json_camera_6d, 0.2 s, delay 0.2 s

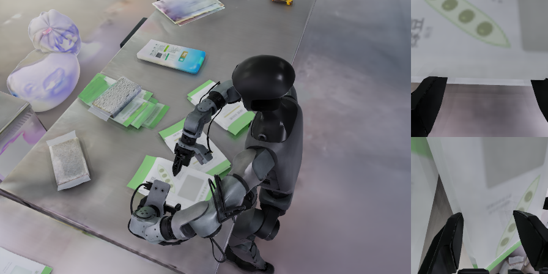R -86 110 1002, -29 89 35, -42 21 -88, 50. L -121 201 950, 26 -12 96, 93 30 -22, 81. Camera 950, 0 -59 -81
{"right": {"position": [-0.086, 0.110, 1.002], "rotation": [0.862, 0.400, -0.312, -0.417, 0.210, -0.884], "gripper": 0.050}, "left": {"position": [-0.121, 0.201, 0.950], "rotation": [0.261, -0.946, -0.189, 0.929, 0.300, -0.217], "gripper": 0.081}}

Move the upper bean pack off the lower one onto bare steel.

{"right": {"position": [-0.091, 0.141, 0.976], "rotation": [0.885, 0.360, -0.294, -0.357, 0.120, -0.926], "gripper": 0.047}, "left": {"position": [-0.125, 0.209, 0.965], "rotation": [0.288, -0.926, -0.245, 0.917, 0.340, -0.206], "gripper": 0.081}}
